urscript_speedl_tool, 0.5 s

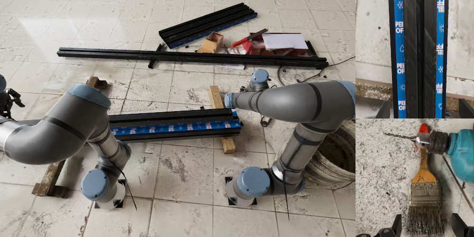R 446 980 753, 18 94 31, 87 0 -49, 67. L -736 722 467, 0 100 0, -8 0 100, 88. Camera 1021, -1 85 52, 100 2 0

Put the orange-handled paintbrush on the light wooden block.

speedl(in_tool([0.001, 0.000, 0.015, 0.00, 0.00, 0.01]), a=5) # right
rq_move(70) # right
speedl(in_tool([0.000, 0.000, 0.000, 0.00, 0.00, 0.00]), a=5) # left
rq_move(0) # left
